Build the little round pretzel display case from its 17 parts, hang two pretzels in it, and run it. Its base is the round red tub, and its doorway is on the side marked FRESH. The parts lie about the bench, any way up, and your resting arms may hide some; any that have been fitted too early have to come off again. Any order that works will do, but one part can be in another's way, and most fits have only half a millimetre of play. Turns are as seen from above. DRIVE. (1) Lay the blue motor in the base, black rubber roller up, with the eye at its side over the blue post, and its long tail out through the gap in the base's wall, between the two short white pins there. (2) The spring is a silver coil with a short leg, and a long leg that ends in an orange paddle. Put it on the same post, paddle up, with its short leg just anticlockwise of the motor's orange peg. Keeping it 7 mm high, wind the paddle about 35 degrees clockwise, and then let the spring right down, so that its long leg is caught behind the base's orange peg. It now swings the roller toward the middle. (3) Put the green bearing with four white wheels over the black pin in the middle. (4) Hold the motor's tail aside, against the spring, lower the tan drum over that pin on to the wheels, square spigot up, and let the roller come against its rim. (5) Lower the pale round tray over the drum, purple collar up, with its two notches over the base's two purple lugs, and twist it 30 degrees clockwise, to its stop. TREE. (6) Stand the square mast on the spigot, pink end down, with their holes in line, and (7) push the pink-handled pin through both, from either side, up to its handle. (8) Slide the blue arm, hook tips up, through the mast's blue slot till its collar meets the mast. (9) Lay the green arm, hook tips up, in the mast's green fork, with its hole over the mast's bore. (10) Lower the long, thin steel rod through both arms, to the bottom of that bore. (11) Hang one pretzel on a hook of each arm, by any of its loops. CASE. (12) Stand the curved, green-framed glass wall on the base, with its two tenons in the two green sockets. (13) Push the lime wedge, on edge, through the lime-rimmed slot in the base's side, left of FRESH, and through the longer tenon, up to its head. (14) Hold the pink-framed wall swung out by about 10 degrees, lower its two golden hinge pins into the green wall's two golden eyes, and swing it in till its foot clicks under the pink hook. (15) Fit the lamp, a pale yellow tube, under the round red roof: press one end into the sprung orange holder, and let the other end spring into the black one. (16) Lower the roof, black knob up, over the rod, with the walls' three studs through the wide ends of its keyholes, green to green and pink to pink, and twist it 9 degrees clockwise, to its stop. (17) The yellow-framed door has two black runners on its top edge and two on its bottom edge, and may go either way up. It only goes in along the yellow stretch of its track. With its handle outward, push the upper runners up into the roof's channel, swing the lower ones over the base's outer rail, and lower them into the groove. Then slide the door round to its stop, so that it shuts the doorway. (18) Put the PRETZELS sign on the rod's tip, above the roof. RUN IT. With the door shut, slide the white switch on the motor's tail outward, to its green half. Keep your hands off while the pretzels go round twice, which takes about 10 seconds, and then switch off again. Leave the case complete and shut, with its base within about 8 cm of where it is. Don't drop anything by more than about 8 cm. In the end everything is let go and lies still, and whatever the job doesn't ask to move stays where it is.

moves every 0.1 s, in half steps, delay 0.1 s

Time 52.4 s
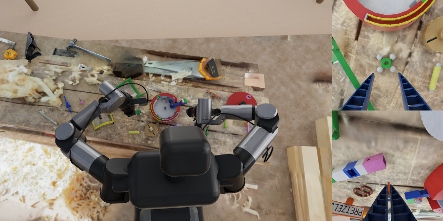C573 R548811341499595530400500499004e608720304 L458807340525597505517500402044e403731286

R502524496
R502526496500502500497
R502522498e494504506
R500516498e494500506
R502512502
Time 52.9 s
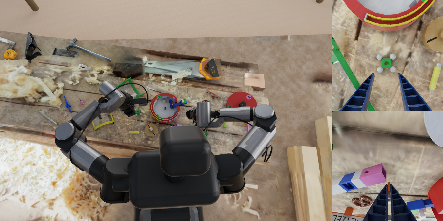C573 R548817338500595530400499501004e607723304 L458807340525597505517500402044e403731286

R500512502
R500508500500502500514
R500504500498502500513
R500502502500500500510
hold
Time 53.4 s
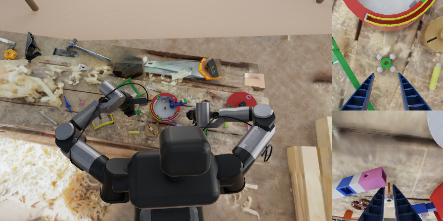C573 R548819339500596530400500502015e607724304 L458807340525597505517500402044e403731286

hold
hold
R498498498484500501500
R498496498470500500500
R499488512470502500500
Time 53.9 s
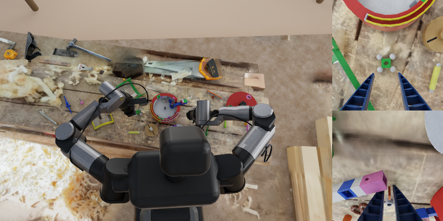C573 R548819337500598521400500501015e606723305 L458807340525597505517500402044e403731286

R499490510468500502500
R499492510468502502500
R501494510468502500500
R500498506466502500500
R500500506466502500500
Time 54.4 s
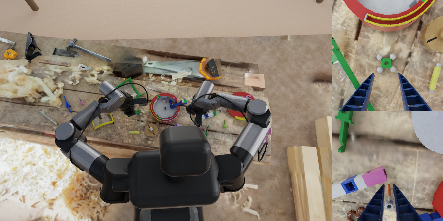C573 R548818337500599489400500501016e599722309 L458807340525597505517500402044e403731286

R497500508482502501500
R497498508e487490507
Re496488504
R504498502
R504500502
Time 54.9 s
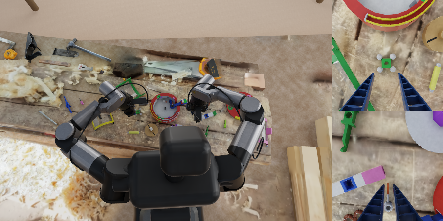C573 R548818337499598478400499502016e594723312 L458807340525597505517500402044e403731286

hold
hold
hold
R500500500500500500484
R500500500500500500484
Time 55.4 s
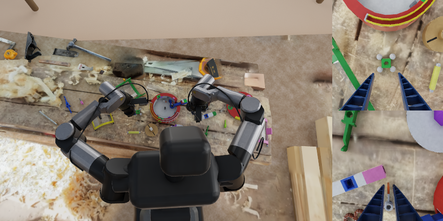C573 R548818338499598478400499502011e594723312 L458807340525597505517500402044e403731286

R500500500500500500495
hold
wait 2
R500482500
R500464500
R498454502
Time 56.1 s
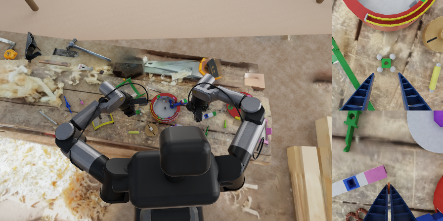C573 R548817337499598478400500502004e594722312 L458807340525597505517500402044e403731286

R496452502
R496472502e498466504
R496490502e494476504
R504498502
hold
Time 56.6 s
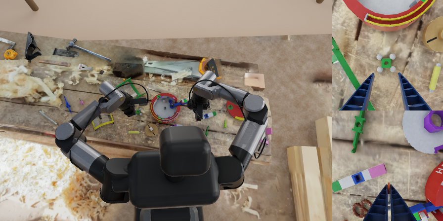C573 R548809338499598478400500502004e595716312 L458807340525597505517500402044e403730286

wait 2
L492486501502500500500e492490495
L468452504508500503500e477464480
L444414504516502507500e461434463
L434394499521504510500e457418451
L442404492519504511500e466424449
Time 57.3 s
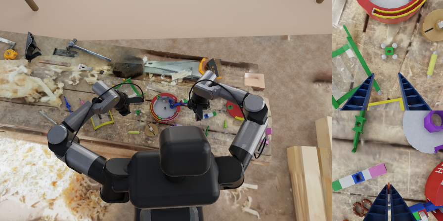C573 R548809338499598478400500502004e595715312 L450796340522597511516508402044e399723282

L463436491511502509500e481448465
L486472495e493478485
L498494498
hold
hold
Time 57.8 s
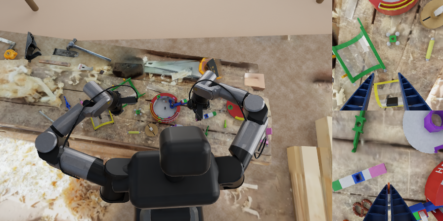C573 R548809338499598478400500502004e594715313 L444785339518597518515515402044e394713275

hold
R475492508500506502497e488500505
R412468526501518510497e459496519
R341436541505530518497e424488529
R305416538502536522497e406482529
R316416521498532522497e408482523
R375440509497520516497e435486511
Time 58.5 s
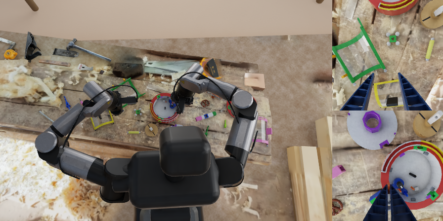C573 R517796344483596480404488525004e581713317 L444785339518597518515515402044e394713275

R446474502500506506497e472494504
R488496503
R500500500
hold
hold
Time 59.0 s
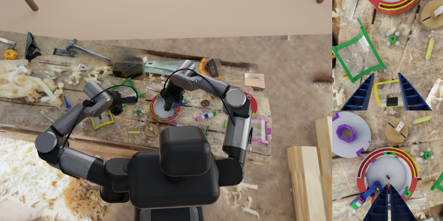C573 R506790344477595481406484530004e573712318 L444785339518597518515515402044e394713275

R496512502496508498497e492504501
R491536509491530491497e470510504
R487562519487552485497e448516504
R488572531487562481497e434518501
R493564536493556481498e436516499
R498540530499538486498e458510497
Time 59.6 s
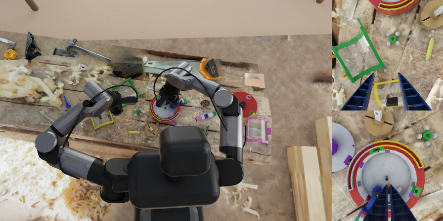C573 R503802349479596480423497564004e564715319 L444785339518597518515515402044e394713275

R501516514500516494498e482504499
R500502504
hold
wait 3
R502504502
R502506502
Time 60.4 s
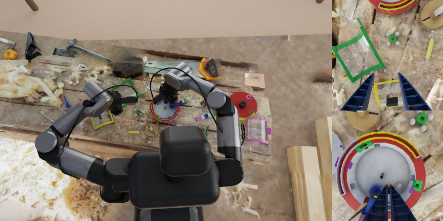C573 R503806351481597482432500573004e559716319 L444785339518597518515515402044e394713275

R502510502498500502498
R500514500496500504498
R500516498494502506498
R500514498494502506498
R500512498
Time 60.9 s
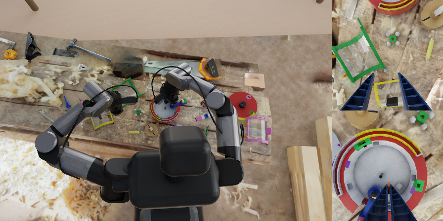C573 R504808352478596480432500573004e559719318 L444785339518597518515515402044e394713275

R498512498496500504497
R500514498
R500514500496500504498
R500510500
R500506500
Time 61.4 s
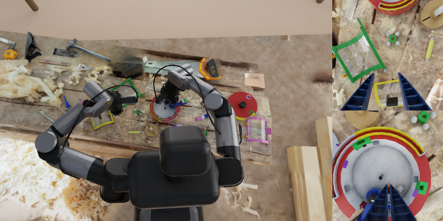C573 R504811352476594477431500573004e558722318 L444785339518597518515515402044e394713275

hold
hold
R500506500498502504497
R500508500494502506497
R502506500496500504497
hold
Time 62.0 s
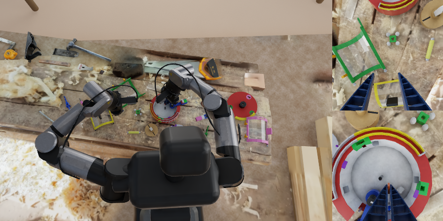C573 R504812352473593475432500573004e557724318 L444785339518597518515515402044e394713275

hold
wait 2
R498496504502512498497
R495494508504526494497
R495494508504530496497
R495496508502530498497
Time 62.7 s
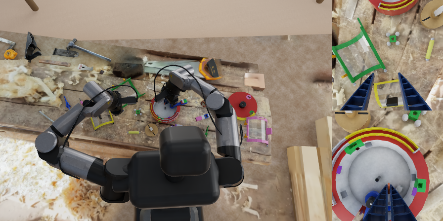C573 R503812353472594480442500581004e560723318 L444785339518597518515515402044e394713275

R495496510500530498497
R495498510500532500497
R497498512502534500497
R497498510502532500497
R499498510500532500497
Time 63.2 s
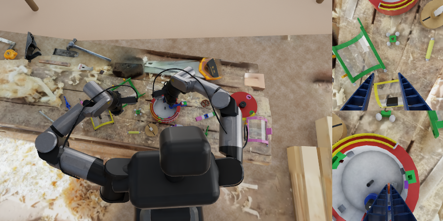C573 R501811356467594490470500595004e565719319 L444785339518597518515515402044e394713275

R499498512500532500497
R499500512500532500497
R499500512500534498497
R500502506500522498497
R500504502502508498497e504508500
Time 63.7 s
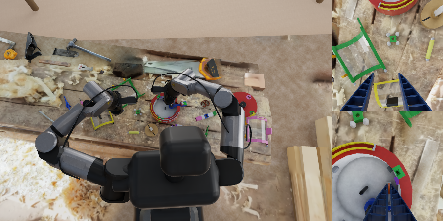C573 R501811359466594499499500600004e567716319 L444785339518597518515515402044e394713275

R500508500e504518498
R498512500500498500497
R498510498498492500497
R498506496500488500497
R498502498500494500514
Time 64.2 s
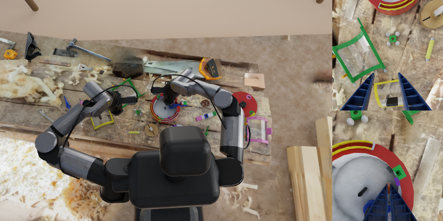C573 R501813358467594499497500600004e567718319 L444785339518597518515515402044e394713275

R500502500500498500509
R500500500500500500506
hold
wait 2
R498486500
R498470500
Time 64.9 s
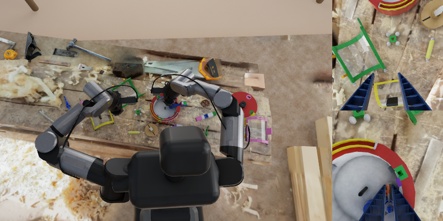C573 R501813358467594499496500600012e567718319 L444785339518597518515515402044e394713275

R504466500504494496500
R506470498509488491500
R512482497513482485500
R514490495515478481500
R518496495516476479500
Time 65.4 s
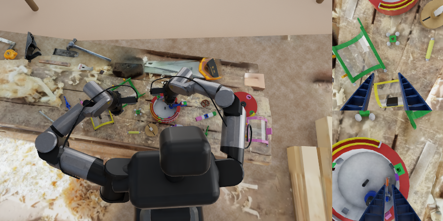C573 R503807358474597503486493599012e567712319 L444785339518597518515515402044e394713275

R517498493518474477500e488488499
R517498493518474477500e490492499
R509498491515476481500
R513498493518476479500
R517498493518474477500
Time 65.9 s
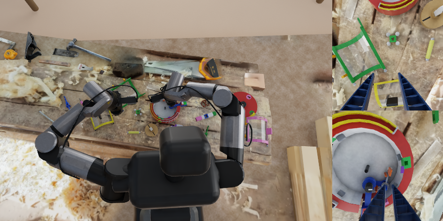C573 R508807358491598516463482591012e565708319 L444785339518597518515515402044e394713275

R515502493516476479500e494504500
R514504495513480481500e500516502
R505516492505488490500
R500522498502494496500
R500522504
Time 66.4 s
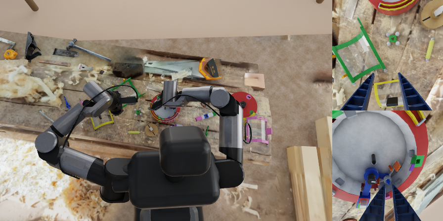C573 R511808358502596526446479581012e563709319 L444785339518597518515515402044e394713275

R502522502e506532500
R502518502e508534501
R498518496
R500514498
R498514498
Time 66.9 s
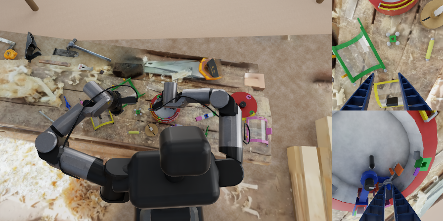C573 R511812359502596527446479581012e563714319 L444785339518597518515515402044e394713275

R498514498
R498514496
R499496492e510510501
R499478488e514498501
R499460484498502502512
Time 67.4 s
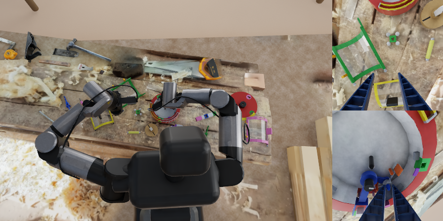C573 R511812359503596527445479581012e563715319 L444785339518597518515515402044e394713275

R497446486498502502512
R496464494500500500507
R496486498
hold
hold
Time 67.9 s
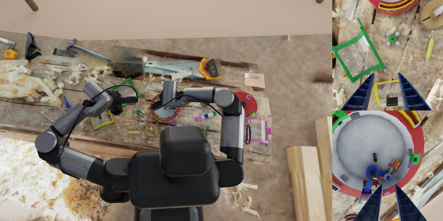C573 R511805357502596526446479582023e567711319 L444785339518597518515515402044e394713275

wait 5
R514490499497504514500
R528480496496510528500
R542478497496514534516
R538484495494512534516
R540488495494514532510
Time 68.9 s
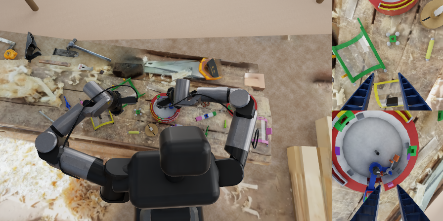C573 R516801356486596524456472585034e582709316 L444785339518597518515515402044e394713275

R538492495492514531500
R539498493490512531500
R540500495490514531500
R540506495488514531500
R540510495488512531500
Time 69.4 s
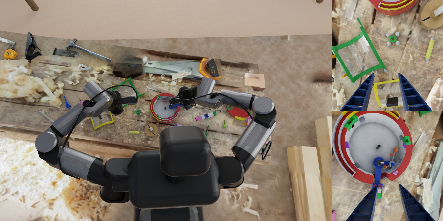C573 R524799354461590519473469591040e602711308 L444785339518597518515515402044e394713275

R544518499488514531500
R544522499486514531500
R542526499484512527500
R538524501486512523500
R530522500491510517500
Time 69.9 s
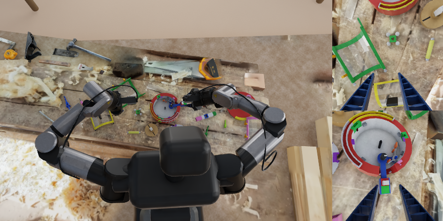C573 R533803353440579513488475596040e614719298 L444785339518597518515515402044e394713275

R524520500491508513500
R518516499493506512500
R514512501495504510500
R512512499493504508500
R512510501495504508500
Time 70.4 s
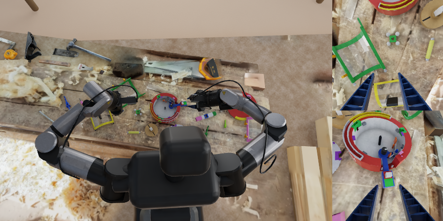C573 R537807352432572511495480598040e617726294 L444785339518597518515515402044e394713275

R512510501495502508500
R512510499495504508500
R508506503498504506500
R506504500
hold
